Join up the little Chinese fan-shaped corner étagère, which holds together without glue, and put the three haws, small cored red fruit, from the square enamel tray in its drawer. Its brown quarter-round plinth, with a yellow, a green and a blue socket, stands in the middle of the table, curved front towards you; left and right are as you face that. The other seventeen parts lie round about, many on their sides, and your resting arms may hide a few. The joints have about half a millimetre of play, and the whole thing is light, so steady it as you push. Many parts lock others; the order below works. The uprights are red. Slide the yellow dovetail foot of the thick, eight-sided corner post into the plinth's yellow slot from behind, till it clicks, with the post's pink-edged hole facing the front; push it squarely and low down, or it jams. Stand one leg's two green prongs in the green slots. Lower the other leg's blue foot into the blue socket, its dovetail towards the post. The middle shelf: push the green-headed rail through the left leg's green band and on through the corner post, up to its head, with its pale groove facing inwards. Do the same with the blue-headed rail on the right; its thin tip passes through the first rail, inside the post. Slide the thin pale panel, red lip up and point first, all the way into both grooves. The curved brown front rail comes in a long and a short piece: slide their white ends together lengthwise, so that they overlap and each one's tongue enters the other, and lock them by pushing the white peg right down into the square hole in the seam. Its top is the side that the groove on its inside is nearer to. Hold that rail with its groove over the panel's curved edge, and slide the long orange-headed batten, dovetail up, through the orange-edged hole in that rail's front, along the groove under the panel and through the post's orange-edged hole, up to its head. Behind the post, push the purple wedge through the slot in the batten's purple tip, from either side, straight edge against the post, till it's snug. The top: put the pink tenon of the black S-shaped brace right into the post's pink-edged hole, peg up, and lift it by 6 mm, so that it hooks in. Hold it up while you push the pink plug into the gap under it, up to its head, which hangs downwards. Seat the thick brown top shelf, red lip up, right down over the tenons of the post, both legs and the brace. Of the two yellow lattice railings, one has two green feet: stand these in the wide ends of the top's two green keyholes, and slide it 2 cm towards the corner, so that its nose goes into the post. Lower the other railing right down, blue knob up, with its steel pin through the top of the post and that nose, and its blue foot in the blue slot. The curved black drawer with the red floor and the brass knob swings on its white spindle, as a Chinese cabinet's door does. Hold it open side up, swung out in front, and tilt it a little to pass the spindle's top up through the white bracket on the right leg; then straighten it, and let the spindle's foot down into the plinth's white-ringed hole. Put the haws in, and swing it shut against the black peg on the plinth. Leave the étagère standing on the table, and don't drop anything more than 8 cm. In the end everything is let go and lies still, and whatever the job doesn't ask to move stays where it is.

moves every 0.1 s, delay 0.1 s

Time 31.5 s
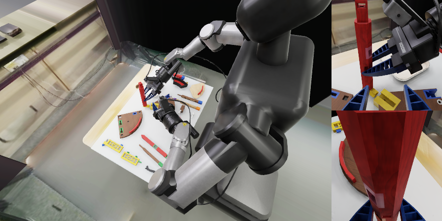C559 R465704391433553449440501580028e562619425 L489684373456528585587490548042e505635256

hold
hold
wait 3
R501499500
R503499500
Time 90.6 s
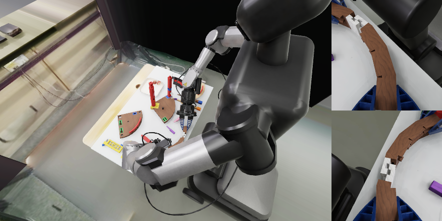C559 R532724345491563423401501512022e572626427 L511724316572563528537499407022e493627273

hold
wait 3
R500500499
R499500498
R499500495
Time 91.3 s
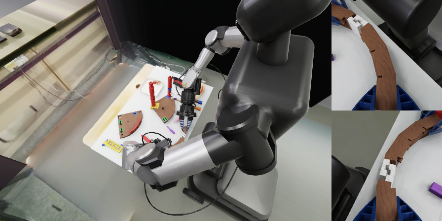C559 R532724344491563423401501512022e571627426 L511724316572563528537499407022e493627273

R498500494
R498500496
R498499494
R497499492
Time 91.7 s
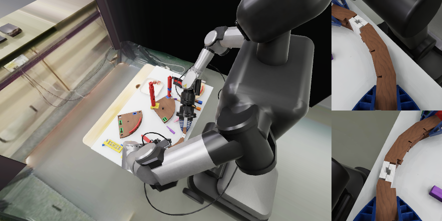C559 R531724343492564423401501512022e571627425 L511724316572564528537499407022e493627273

R497499493
R498499495 L500500502
R498499496 L501500503
R499499497 L501500503
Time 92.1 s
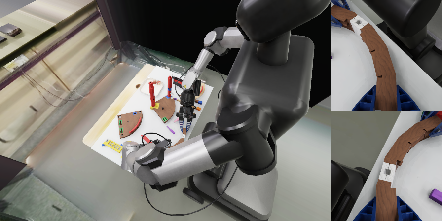C559 R531724342492564423401501511022e570627425 L511724315572564527537499407022e493627273

R499498497 L501500503
R499499497 L501500503
R499499497 L501500503
R499499497 L501499503
R499499497 L501499503
R499499497 L501500503
R499499497 L501500503
R499498497 L501500503
R499498497 L501500503
R499499497 L501500503
R499499498 L501500503
R500500500 L501499503
R500500500500500500514 L501499503
R500500499500500500512 L501500503
R500500499500500500510 L501500503
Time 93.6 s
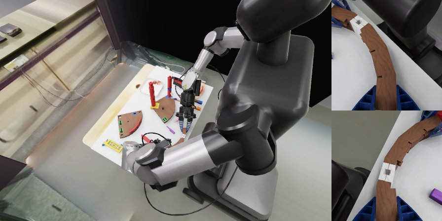C559 R531724342492564423401501512027e570627425 L511724316572563528537499407022e493627273

L499501498
L498501497
L498501497
R501490512 L498501497
R503481523 L498501497
R503482529500502500513 L498501497
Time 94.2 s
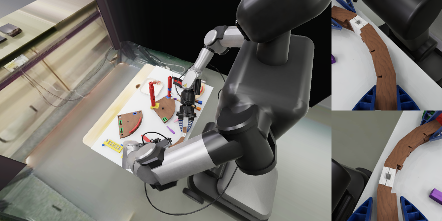C559 R532722344492564423401501511033e571625427 L511724317572563529537500407022e493627273

R504484525500504500513 L499501498
R510488528500505500507 L499501498
R513490532500505500500e532491520
R512493527500504500500e529494515
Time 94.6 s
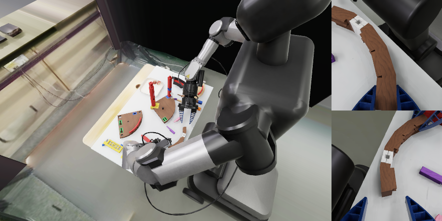C559 R534716355488564424401500516045e578619435 L511724316572563528537500407022e493627273

R512494526500505500500
R516494529500504500500
R515497527500504499500
R515499526499504499500
